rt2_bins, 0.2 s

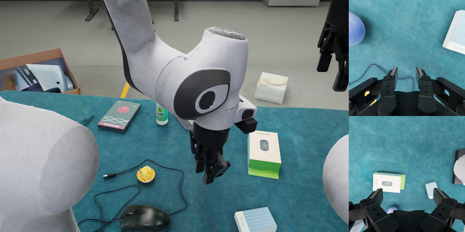R 319 -242 305, -5 -2 -100, -100 -2 5, 85. L 238 -4 85, -3 5 -100, -85 -53 0, 32. Camera -208 13 566, 80 10 -59, 12 -99 0

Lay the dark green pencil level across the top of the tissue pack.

0 128 128 128 128 128 128 0 150 167 131 133 131 149 159
